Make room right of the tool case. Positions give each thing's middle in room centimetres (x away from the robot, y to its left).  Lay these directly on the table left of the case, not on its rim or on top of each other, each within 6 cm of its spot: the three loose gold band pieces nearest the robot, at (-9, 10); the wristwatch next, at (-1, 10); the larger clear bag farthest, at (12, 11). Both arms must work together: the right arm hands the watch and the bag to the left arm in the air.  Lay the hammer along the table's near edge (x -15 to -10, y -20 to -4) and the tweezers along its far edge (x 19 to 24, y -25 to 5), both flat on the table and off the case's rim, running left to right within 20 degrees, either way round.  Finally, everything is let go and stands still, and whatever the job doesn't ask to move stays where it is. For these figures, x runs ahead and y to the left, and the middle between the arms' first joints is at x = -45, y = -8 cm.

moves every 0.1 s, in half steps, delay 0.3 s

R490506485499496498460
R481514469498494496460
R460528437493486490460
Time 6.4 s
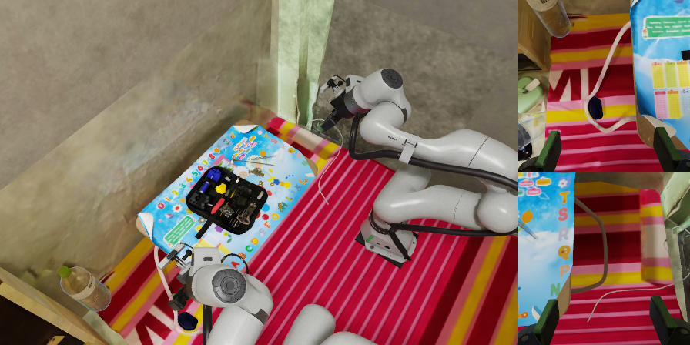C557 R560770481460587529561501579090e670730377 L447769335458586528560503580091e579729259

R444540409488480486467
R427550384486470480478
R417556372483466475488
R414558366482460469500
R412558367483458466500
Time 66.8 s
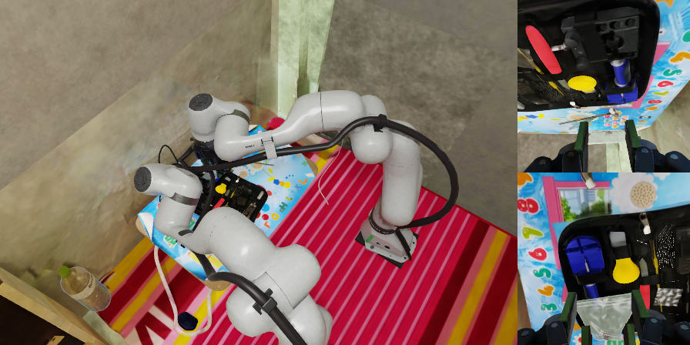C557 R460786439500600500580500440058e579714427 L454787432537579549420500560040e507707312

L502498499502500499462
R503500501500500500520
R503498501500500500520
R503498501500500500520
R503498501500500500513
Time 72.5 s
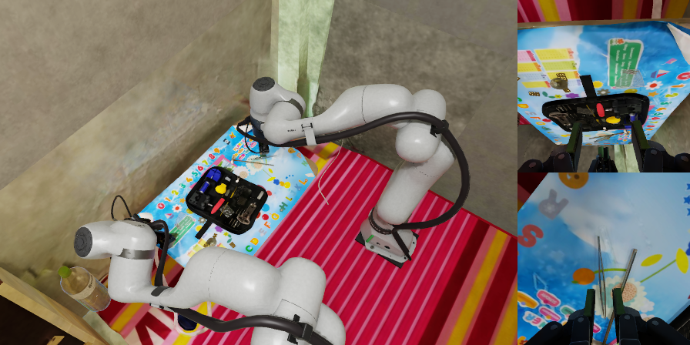C557 R504798468499600500512500401022e610703419 L429776378534583545421500561053e515703300

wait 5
R498516501
R494530505501496497500
R492544506
R490552507
R491548509
R495542509
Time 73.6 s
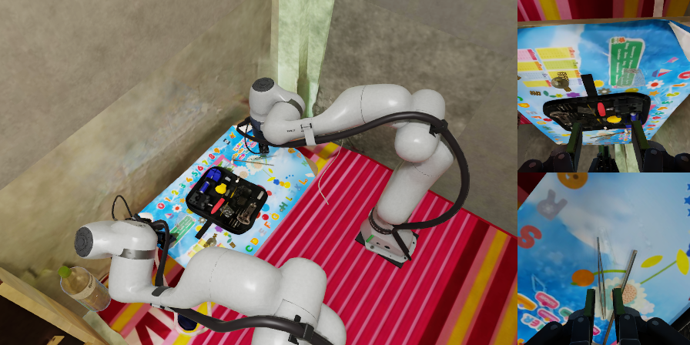C557 R504799467500600499513499401022e609703420 L430777378534583545421500561053e515703299

R499530507
R503522505504496503500
R503514505504496505500
R503510505506496504500
R504508505505496502500
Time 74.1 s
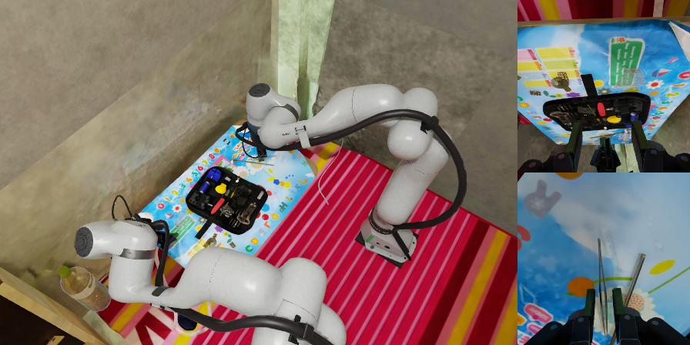C557 R502806468502600498513498401022e606703422 L430777378534583545421500561053e515703299

R504508505505496502500
R504506505
R505506506
R506506504
R505504502
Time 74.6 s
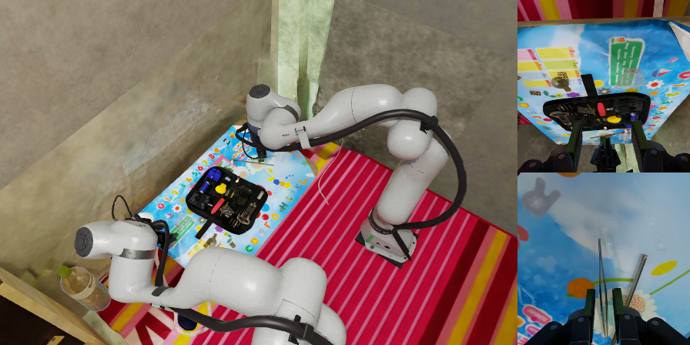C557 R502807468501600499513498401022e606704422 L430777378534583545421500561053e515703299

R507504501
R506504499
R506506499500500500477
R506506499500500500477
R506508499500500500480
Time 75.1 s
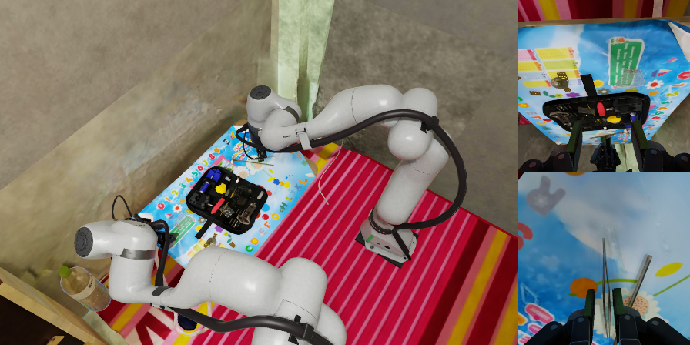C557 R502807468500600500514500401022e606703422 L430777379534583545421500561053e515703299

R504508500500500500491
R503510501499500498493
R503510501499500498493
R503492501499500498493
R503472501
